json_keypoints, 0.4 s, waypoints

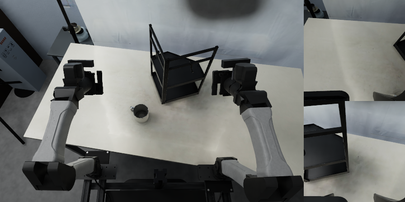R 323 -282 280, 78 3 -63, 7 -100 4, 74. L 338 291 248, 73 -1 -68, -2 -100 0, 73. Camera -96 7 952, 46 2 -89, 1 -100 -2
{"right": {"points": [229.5, -284.8, 355.3, 319.9, -234.9, 278.2, 326.1, -328.6, 282.2]}, "left": {"points": [250.2, 292.8, 329.1, 337.2, 244.6, 247.5, 339.3, 337.6, 247.8]}}

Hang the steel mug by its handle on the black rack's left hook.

{"right": {"points": [207.3, -196.0, 314.3, 248.3, -124.8, 214.9, 301.6, -201.3, 226.6]}}
